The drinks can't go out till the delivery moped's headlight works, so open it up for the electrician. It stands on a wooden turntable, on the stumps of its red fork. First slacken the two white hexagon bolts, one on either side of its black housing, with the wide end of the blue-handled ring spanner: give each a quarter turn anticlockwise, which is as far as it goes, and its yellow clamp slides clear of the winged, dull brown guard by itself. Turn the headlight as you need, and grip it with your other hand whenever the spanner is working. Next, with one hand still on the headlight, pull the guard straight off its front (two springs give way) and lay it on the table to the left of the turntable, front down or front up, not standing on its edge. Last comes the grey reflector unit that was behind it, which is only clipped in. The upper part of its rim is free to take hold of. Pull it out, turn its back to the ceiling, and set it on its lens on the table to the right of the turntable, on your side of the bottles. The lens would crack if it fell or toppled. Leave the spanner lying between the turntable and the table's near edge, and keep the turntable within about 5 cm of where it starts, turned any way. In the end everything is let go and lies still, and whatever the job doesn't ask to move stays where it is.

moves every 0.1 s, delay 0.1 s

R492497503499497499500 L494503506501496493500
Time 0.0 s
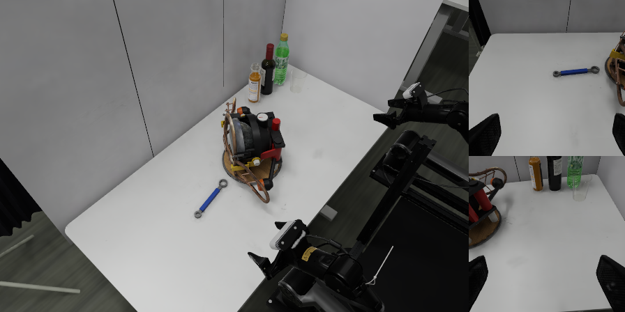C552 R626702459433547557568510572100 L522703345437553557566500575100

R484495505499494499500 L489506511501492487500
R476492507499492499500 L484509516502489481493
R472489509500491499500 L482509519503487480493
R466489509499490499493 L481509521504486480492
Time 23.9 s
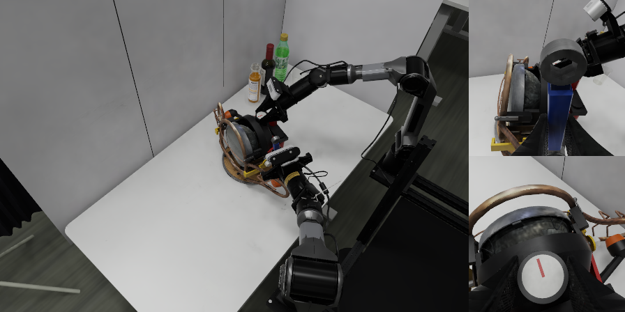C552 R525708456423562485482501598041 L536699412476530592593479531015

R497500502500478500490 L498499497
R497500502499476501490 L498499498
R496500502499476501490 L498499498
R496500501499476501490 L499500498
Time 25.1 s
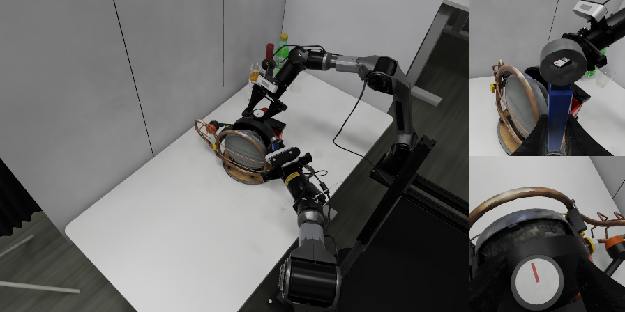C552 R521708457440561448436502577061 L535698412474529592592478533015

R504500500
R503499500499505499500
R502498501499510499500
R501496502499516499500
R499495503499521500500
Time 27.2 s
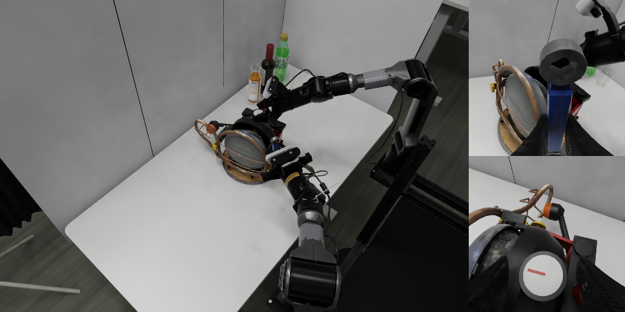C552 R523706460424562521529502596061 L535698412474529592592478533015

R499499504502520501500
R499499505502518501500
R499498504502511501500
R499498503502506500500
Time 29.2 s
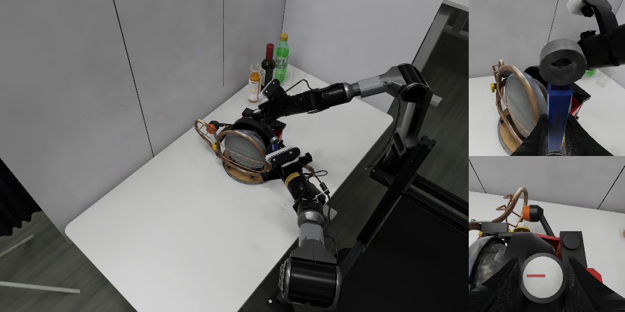C552 R523706460432561541552500586041 L535698412474529592592478533015

R499500499500500501484
R498500499500494501490
R496500500500488500490
R494500498499481500490
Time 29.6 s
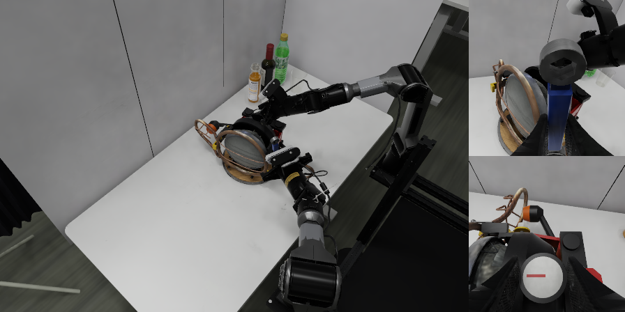C552 R523706460431561540551500586041 L535698412474529592592478533015

R492500498499476500490
R492500497499476501490
R493500497500477502490
R493500497499480502490
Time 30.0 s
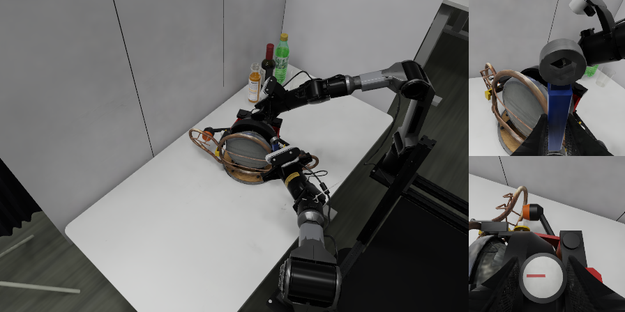C552 R521706460425562523529500596041 L535698412474529592592478533015

R494500497499481502490
R494501496499481501490
R494501496498481501490
R493501495498479501490
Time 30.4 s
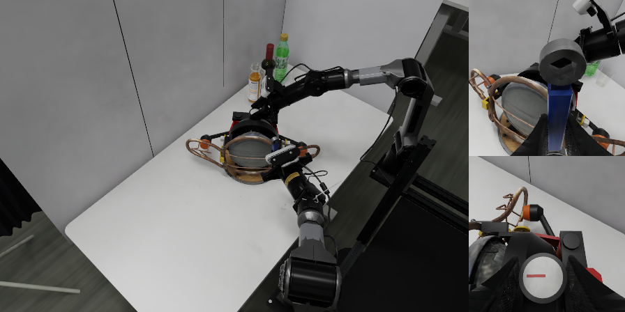C552 R520706460421562506507500600041 L535698412474529592592478533015

R492501494498477500490
R492501494498475500490
R492501493498475500490
R492501493497474501490
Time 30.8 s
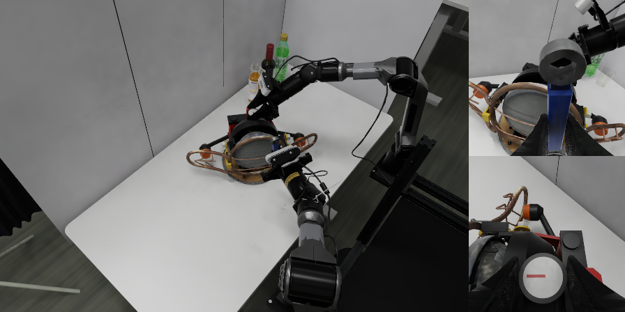C552 R518706459423562485481500598041 L535698412474529592592478533015

R492501493497475501490
R492501493497475501490
R493501493496476500490
R493501494496479500490
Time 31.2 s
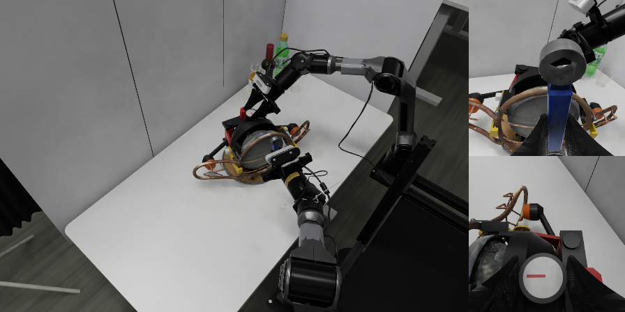C552 R516706458431562463453500588041 L535698412474529592592478533015

R494501494496482500490
R495501496495490500521
R496501498495496500521
R497501499495500500515
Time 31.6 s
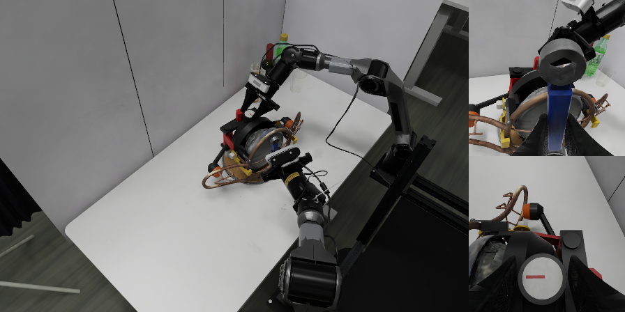C552 R514707456440563450437501577053 L535698412474529592592478533015

R498496498497500501500
R498493498497500502500
R499493498497500502500
R499495498
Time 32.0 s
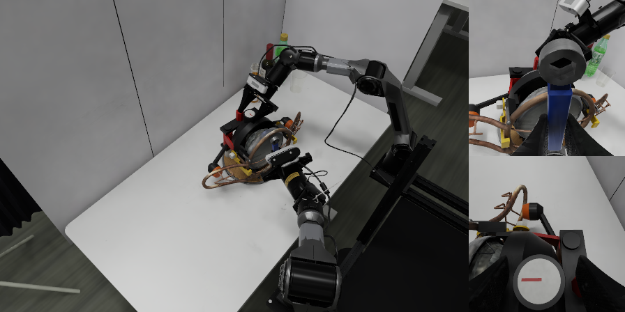C552 R514708456440562449437503578061 L535698412474529592592478533015

R500496500499505501500
R500497501499510500500
R500498502500517500500
R499497504500523501500
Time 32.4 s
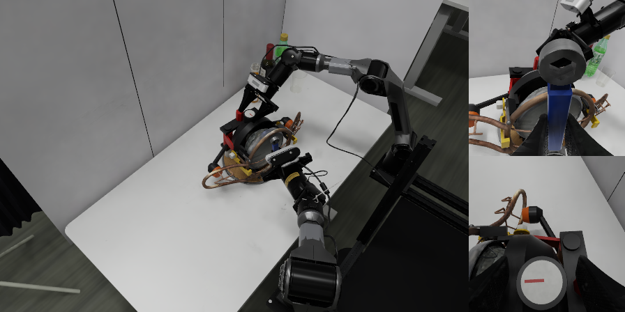C552 R514707456437561451442504581061 L535698412474529592592478533015

R499498502501525501500
R499499503502525500500
R500499504502525500500
R500499505502525500500
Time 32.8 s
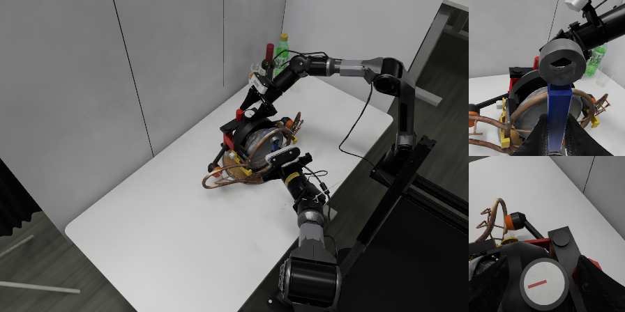C552 R514706457427561469465505594061 L535698412474529592592478533015

R501499505502525501500
R501499505502525501500
R501500504502524501500
R501499504503522501500
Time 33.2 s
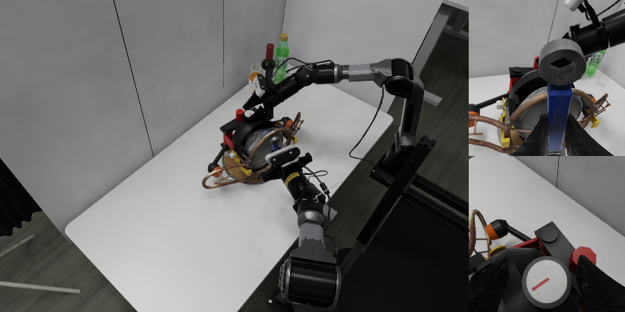C552 R514707457422562491492505600061 L535698412474529592592478533015

R501499504503520501500
R501498504503519502500
R501498503502519502500
R500498503502519502500
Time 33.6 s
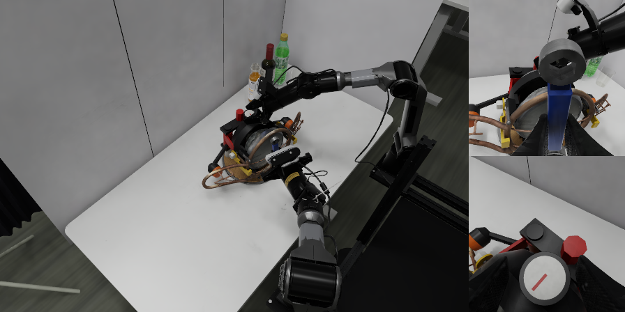C552 R515708459423563511516503599061 L535698412474529592592478533015

R501499502502520502500
R501501503502522501500
R500501502502521501500
R500501502503519501500
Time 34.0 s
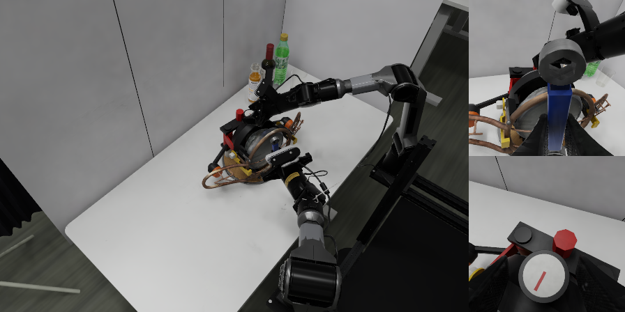C552 R515708459427562529540503592061 L535698412474529592592478533015

R500500502503511501500
R500499502503505501500
R499498501
R499497500
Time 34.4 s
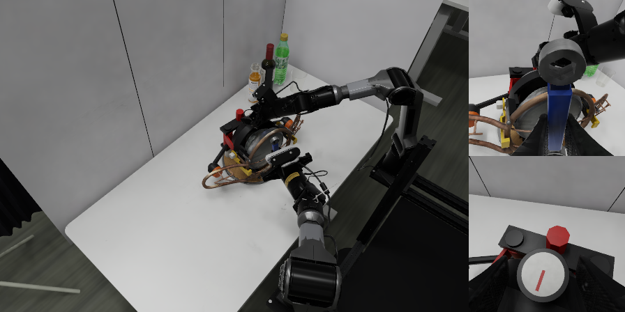C552 R516709460432561540552503585061 L535698412474529592592478533015

R499498499
R499498499
hold
hold
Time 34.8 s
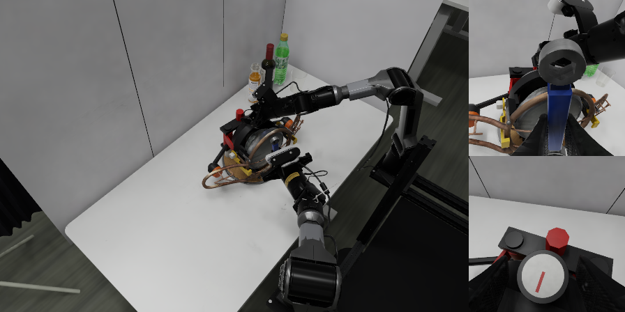C552 R516708460431561540552501586061 L535698412474529592592478533015

hold
hold
hold
R500501500500500499488
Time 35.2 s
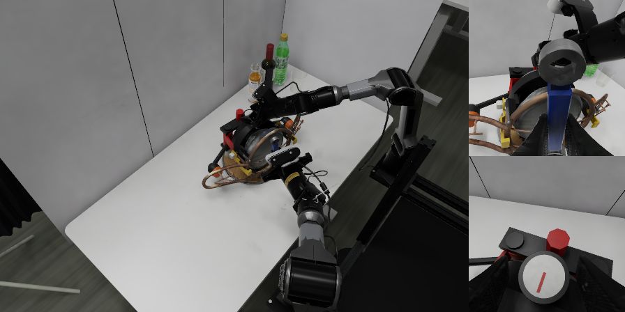C552 R516708460431560540551501586061 L535698412474529592592478533015

R500501500500500499488
R500500500500500500469
R500500499499500500475
R500499499499500500484
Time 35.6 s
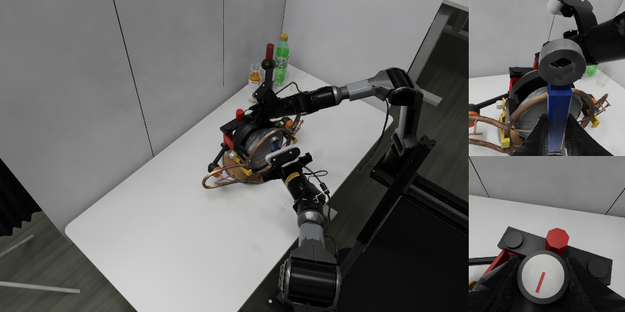C552 R516708460432560541551500586041 L535698412474529592592478533015

R500499499499500500484
R500499499499500500484
R498499498500494500490
R497500497500489500490
R495499494500481500490
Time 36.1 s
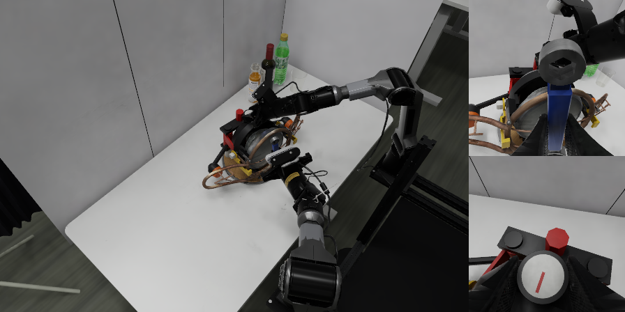C552 R515708460431561539550500587041 L535698412474529592592478533015

R494500491500476501490
R494499491500474501490
R494499491500475502490
R495500491500477502490
